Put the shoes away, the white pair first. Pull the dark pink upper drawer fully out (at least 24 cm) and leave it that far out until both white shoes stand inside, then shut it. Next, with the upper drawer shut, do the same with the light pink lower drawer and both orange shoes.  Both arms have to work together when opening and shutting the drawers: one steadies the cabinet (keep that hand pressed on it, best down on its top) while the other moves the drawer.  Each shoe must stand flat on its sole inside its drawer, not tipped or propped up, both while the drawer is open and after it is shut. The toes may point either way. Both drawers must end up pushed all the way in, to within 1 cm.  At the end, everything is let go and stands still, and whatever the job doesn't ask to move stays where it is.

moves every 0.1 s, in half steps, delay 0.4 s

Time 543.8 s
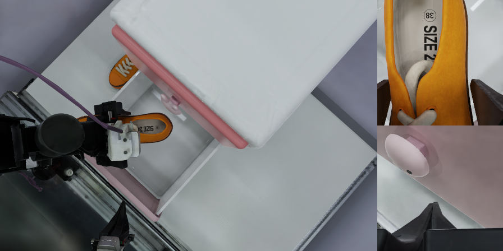C587 R455672209508517598600499492000 L471637258572568512506511401073

L528570470494528499490
L527564483494530494490
L527568494495530492490
L524588504494534494490
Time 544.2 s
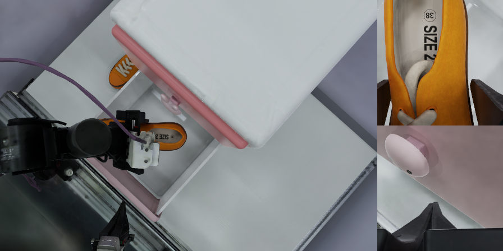C587 R455672209508517598600499492000 L478646254572569504496510401073

L515570505493528497490
L520566506494532494490
L525570503493538493490
L525584503494542494490
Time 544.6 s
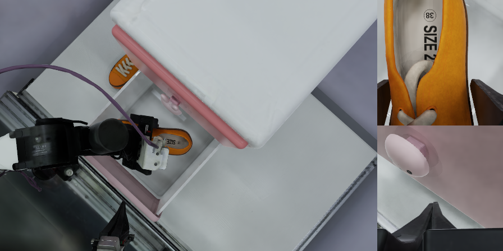C587 R455672209508517598600499492000 L482657253572569496486509401073

L517578501493538497490
L517568496495532496490
L515552493493528493490
L515544493495524492490
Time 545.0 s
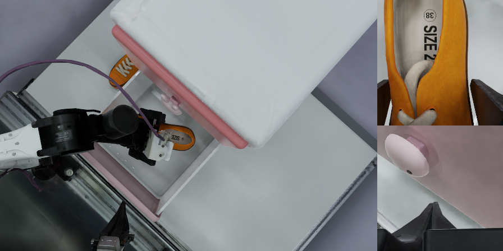C587 R455672209508517598600499492000 L485666256572568489478509403073

L510546494494520494490
L505544492493518497490
L502538489492518498490
L500536488492516498490
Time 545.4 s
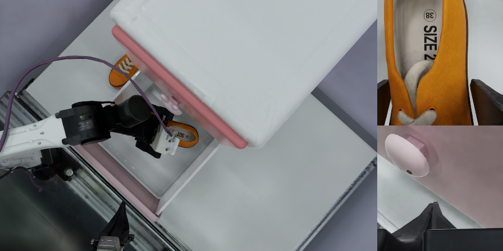C587 R455672209508517598600499492000 L488675259571568483469509405073

L498534489492516498490
L495536489492516498490
L495536489492516498490
L493532485490514499490
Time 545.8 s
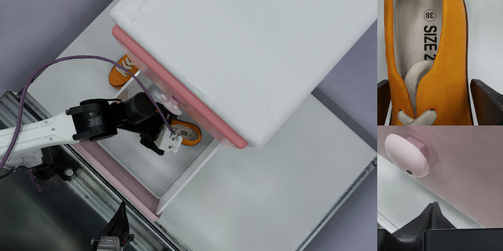C587 R455672209508517598600499492000 L490679261572567482466511407073

L491528482491514501490
L488522481491512501490
L488520481491512501490
L488520481489512502490
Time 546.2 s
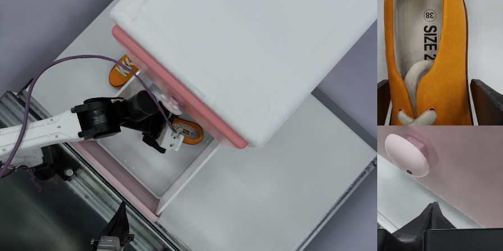C587 R455672209508517598600499492000 L491681262572566481465512407073

L485522481489512502490
L486520483489512502490
L490514485492508503490
L498502489496506500490
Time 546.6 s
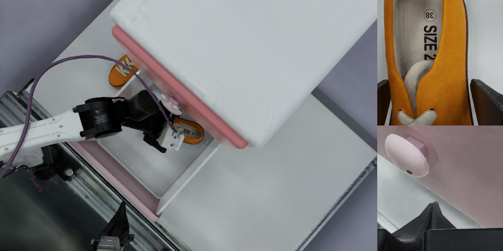C587 R455672209508517598600499492000 L492682262573566480464512407073

L500498493
L500498496
hold
hold
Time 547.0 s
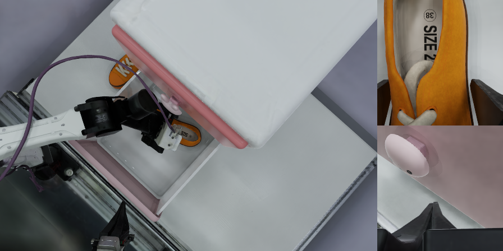C587 R455672209508517598600499492000 L490685260571566475461508408073

hold
L498514501
L498528501
L498528501500498500515
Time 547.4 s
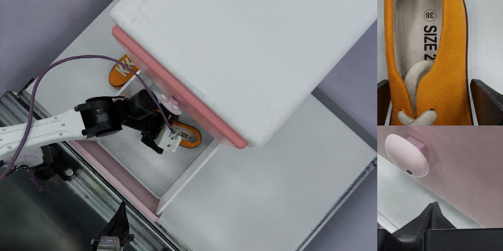C587 R455672209508517598600499492000 L490684259571565474459508409073

L499522503500498500515
L504508502501498497515
L501506502
L494512499
L490516499499498506500
L488516500498498508500
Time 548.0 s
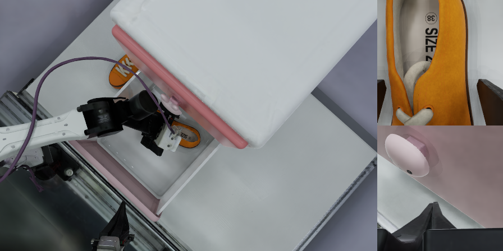C587 R455672209508517598600499492000 L491687259572565474459508409085

L484482494499498506500
L478448488499498506500
L457410485499490503500
L441368490502482496500
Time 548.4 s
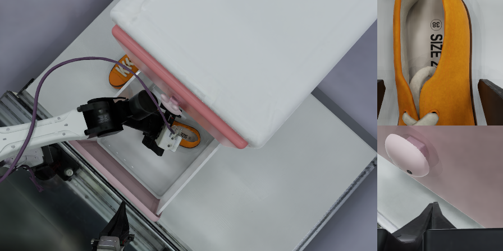C587 R455672209508517598600499492000 L491686260573563474459510409086

L426346500505472490500
L418348510505464490500
L421366529500458493500
L424380549498454497500
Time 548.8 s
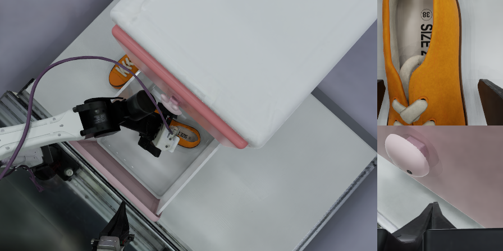C587 R455672209508517598600499492000 L487683258571566474460507408086

L429394574494450499500
L427404594494446499500
L430426595493450500500
L435444587493456500500
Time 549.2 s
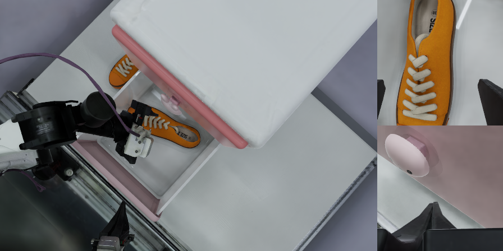C587 R455672209508517598600499492000 L477660259580559485473512405086

L438456578493462500500
L441466575493464500500
L444468576492466498500
L446470575492468495500
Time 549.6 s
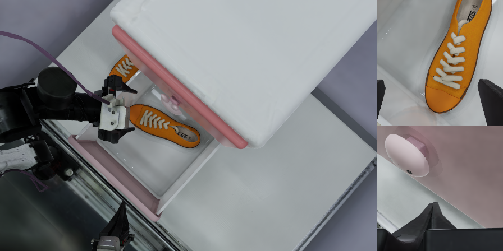C587 R455672209508517598600499492000 L468646272583556503496510401086

L450480575491468496500
L456492573491470496500
L460500575489470498500
L470518576490470499500
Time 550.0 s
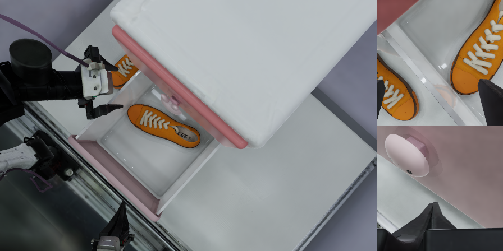C587 R455672209508517598600499492000 L460643286581557517516507401086

L479528578491470501500
L486534578493472500500
L491546579492470503500
L492560581493468504500
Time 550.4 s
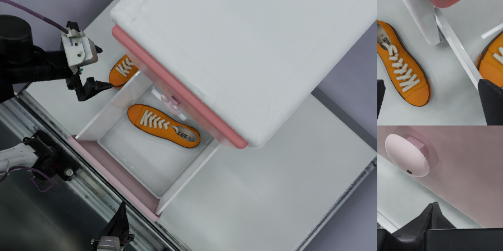C587 R455672209508517598600499492000 L452644299577557528532502405086

L494566580494468506500
L499570579495468508500
L502568582497466507500
L506570579497466507500
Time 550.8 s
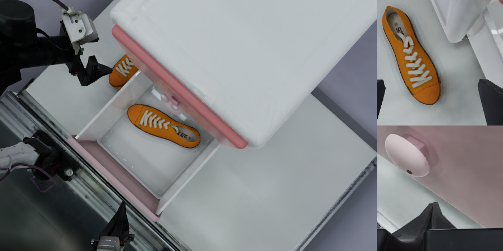C587 R455672209508517598600499492000 L449650309573560534543498410086

L511572573498464508500
L516572570500464507500
L519568564501466509500
L515548550503472505500
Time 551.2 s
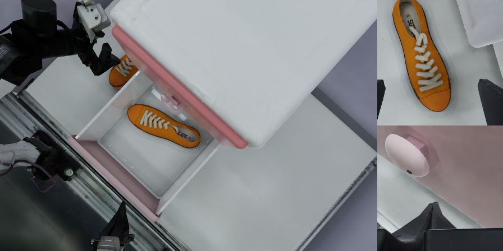C587 R455672209508517598600499492000 L450661318566564538554495416086

L519538538503476505500
L519530530505478504500
L520530528505480504500
L518530524503482505500
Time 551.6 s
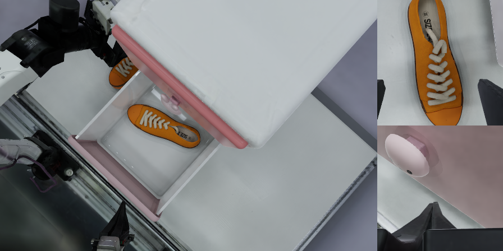C587 R455672209508517598600499492000 L452674327557569544565495424086

L512526523503484505500
L510520522505484504500
L510514520505486504500
L509512518505488504500
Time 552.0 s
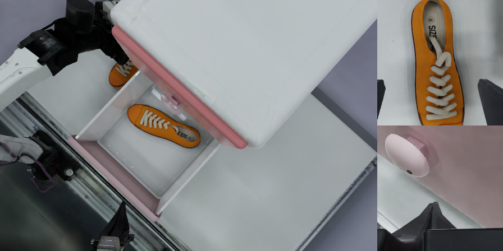C587 R455672209508517598600499492000 L455679330553570548570496429086

L511514517504488502500
L511512517504488502500
L508506516504490502500
L506502513506492501500
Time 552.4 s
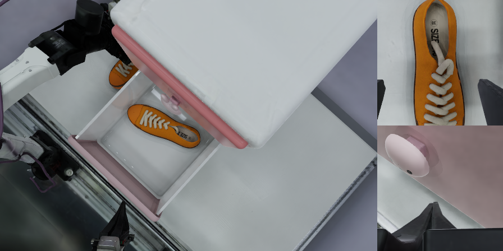C587 R455672209508517598600499492000 L456683331550571550573497432086

L504496514506492501500
L504494514506492501500
L505496511506494501500
L504496510506494501500
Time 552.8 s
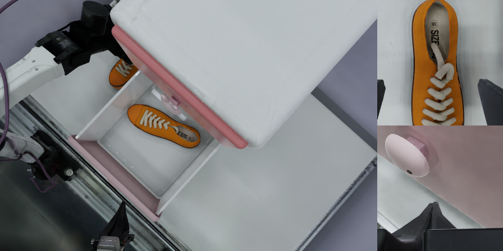C587 R455672209508517598600499492000 L457685332548572551575497433086

L505494508506496501500
L503494508
L502496506
L502494506
